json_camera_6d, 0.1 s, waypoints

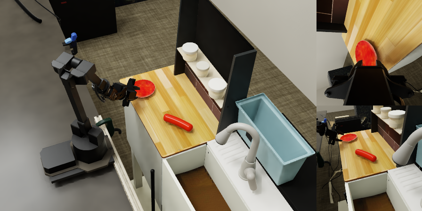R -84 -47 1422, 43 -4 90, -27 95 18, 26. Camera 1030, 0 -69 -72
{"arm": {"position": [-0.084, -0.047, 1.422], "rotation": [0.860, 0.317, -0.399, -0.267, 0.947, 0.176], "gripper": 0.026}}

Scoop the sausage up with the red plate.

{"arm": {"position": [-0.089, -0.048, 1.423], "rotation": [0.865, 0.324, -0.385, -0.269, 0.944, 0.189], "gripper": 0.026}}
